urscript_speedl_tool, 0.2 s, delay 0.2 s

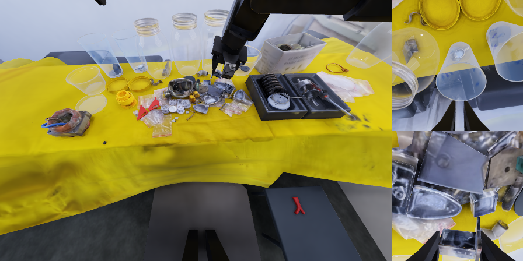R 80 239 378, -21 96 21, -96 -24 14, 37. L -255 74 447, 2 99 12, -99 0 16, 8. Base. Camera 289, 0 87 50, 100 1 0

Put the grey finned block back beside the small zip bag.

speedl(in_tool([-0.007, 0.009, 0.025, -0.08, -0.04, 0.00]), a=5) # right
rq_move(177) # right
speedl(in_tool([0.000, 0.000, 0.000, 0.00, 0.00, 0.00]), a=5) # left
rq_move(236) # left
set_base([0.000, 0.000, 0.00])
